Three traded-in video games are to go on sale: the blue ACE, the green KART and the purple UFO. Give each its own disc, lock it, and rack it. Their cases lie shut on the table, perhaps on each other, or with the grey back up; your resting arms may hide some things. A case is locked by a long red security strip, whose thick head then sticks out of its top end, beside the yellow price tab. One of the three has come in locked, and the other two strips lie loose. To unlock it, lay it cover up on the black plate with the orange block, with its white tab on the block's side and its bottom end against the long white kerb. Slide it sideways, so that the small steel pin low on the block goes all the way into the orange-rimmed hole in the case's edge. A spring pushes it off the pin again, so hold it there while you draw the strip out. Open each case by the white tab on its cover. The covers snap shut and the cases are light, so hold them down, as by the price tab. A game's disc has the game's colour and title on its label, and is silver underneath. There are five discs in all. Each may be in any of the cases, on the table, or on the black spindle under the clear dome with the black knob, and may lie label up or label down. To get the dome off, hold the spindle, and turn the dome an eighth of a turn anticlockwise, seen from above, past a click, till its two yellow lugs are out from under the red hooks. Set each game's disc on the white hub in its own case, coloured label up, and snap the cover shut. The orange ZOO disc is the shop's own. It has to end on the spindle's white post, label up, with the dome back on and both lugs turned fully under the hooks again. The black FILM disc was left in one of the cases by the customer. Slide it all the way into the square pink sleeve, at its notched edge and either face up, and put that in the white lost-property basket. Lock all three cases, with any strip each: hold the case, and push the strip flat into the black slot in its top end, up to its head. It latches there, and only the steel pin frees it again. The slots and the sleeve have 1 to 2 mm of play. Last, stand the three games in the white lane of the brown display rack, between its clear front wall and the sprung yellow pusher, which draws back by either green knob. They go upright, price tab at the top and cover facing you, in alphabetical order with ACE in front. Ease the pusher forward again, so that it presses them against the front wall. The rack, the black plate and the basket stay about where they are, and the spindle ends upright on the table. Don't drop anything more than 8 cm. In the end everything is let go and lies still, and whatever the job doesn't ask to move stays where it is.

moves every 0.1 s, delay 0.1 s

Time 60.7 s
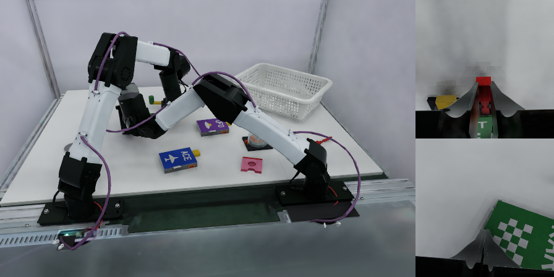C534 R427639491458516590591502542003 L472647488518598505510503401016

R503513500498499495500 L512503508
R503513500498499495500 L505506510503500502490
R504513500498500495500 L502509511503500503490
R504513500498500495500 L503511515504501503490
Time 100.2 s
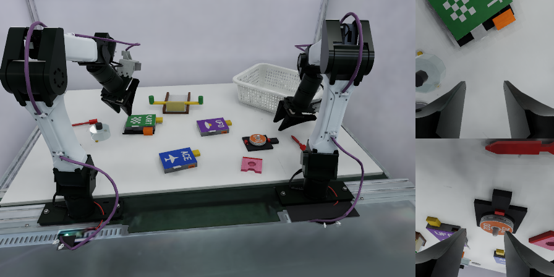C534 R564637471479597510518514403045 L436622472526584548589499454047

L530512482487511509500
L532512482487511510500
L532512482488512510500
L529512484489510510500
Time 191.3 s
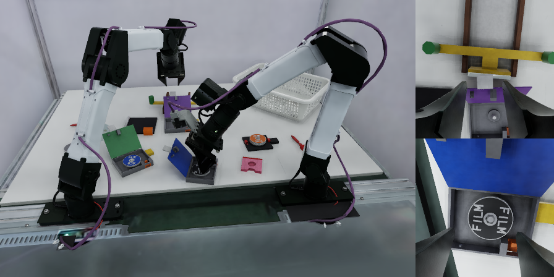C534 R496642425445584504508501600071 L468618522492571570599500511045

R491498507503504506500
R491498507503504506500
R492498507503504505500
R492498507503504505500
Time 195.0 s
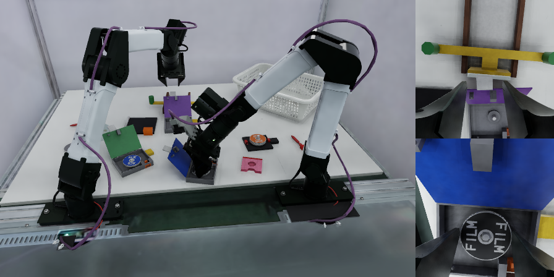C534 R493648427441580508512499599057 L468619522492571570599500511045

R500500500500500500460
R500500500500500500460
R500500500500500500460
R503496499499500498490
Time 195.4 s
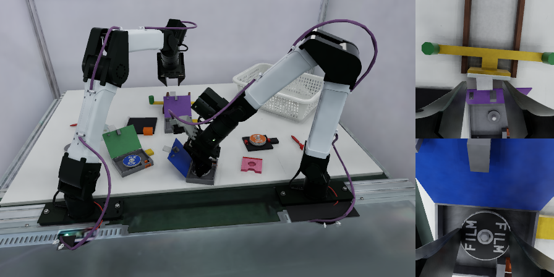C534 R493648427441580508513499599055 L468619522492571570599500511045

R505493498499500497490
R505486498499500497490
R505478498499500497490
R501474500499500499490
R495471502501500503490
R500474509501504503490
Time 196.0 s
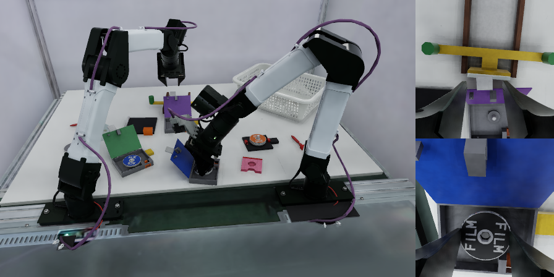C534 R495645426444582507512500599055 L468619522492571570599500511045

R508477516500509501490
R515477529500515501490
R518476540501520502490
R513478534501517502490
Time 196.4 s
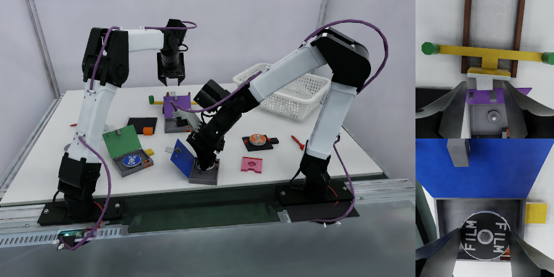C534 R497642430444582511520500598055 L468619522492571570599500511045

R514481533502517503490
R516485533501518502490
R515486532501517502490
R519489536501519502490
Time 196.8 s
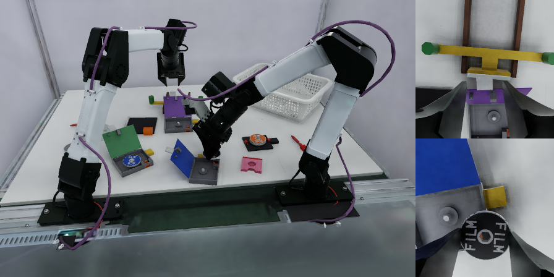C534 R502640440447582521537500593055 L468619522492571570599500511045

R521492536502519502490
R519492532502517502490
R521495535502519502490
R520497535502519503490
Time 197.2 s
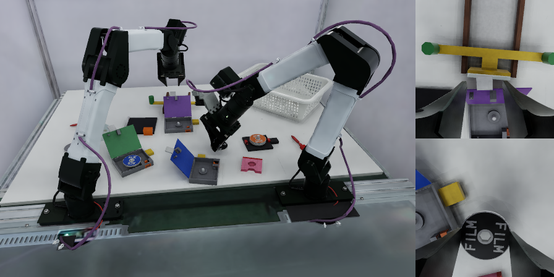C534 R509640450452582531553499585055 L468619522492571570599500511045

R516498531502516503490
R515503528502514502490
R512507522502511501490
R512511520501511501490
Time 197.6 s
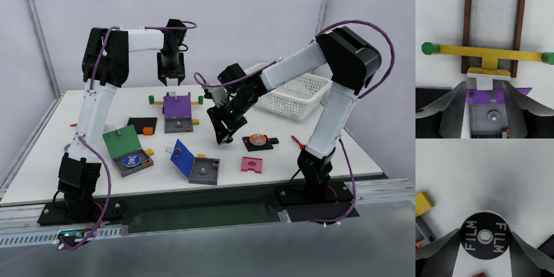C534 R513641459455581539565500576055 L468619522492571570599500511045

R510507516501508501490
R507507512501506501490
R504506509502504501490
R504508506501503500490
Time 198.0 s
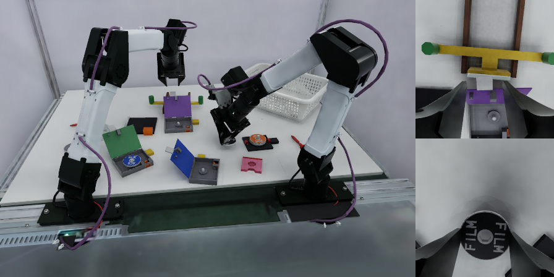C534 R516644462458581542570500571055 L468619522492571570599500511045

R505508506501503500490
R504507506
R503507506501503500490
R503508504
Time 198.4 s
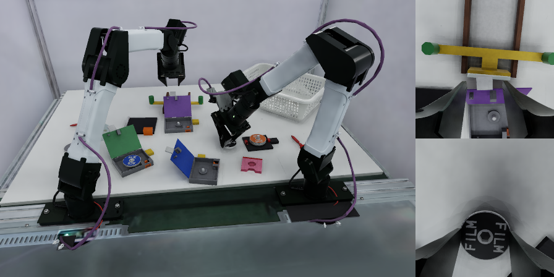C534 R517647462459581542571500570055 L468619522492571570599500511045

R502506505
R503503504
R502500505
R502499504
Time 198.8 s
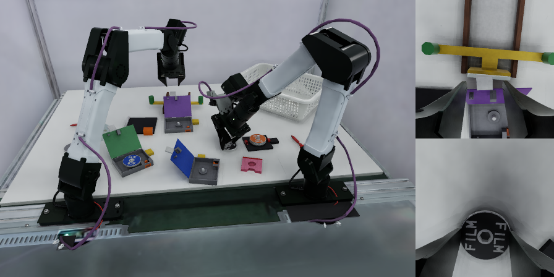C534 R517649462460581542571500570055 L468619522492571570599500511045

R502499504
R503499504
R503499503
R502500503
